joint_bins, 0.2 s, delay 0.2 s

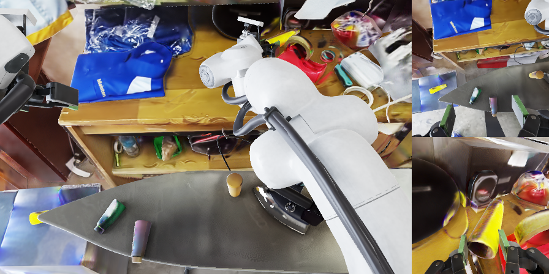R joints 27 78 -15 -49 -78 132 106, 876 -126 49, 74 -59 -33, -52 -81 28, 51. L joints 7 -63 5 -161 0 125 10, 341 325 397, 46 -1 -89, 2 -100 2, 88. Camera -5 -9 845, 53 9 -84, 5 -100 -8

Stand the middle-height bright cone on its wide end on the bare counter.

138 116 126 109 124 127 154 32 128 128 128 128 128 128 128 255
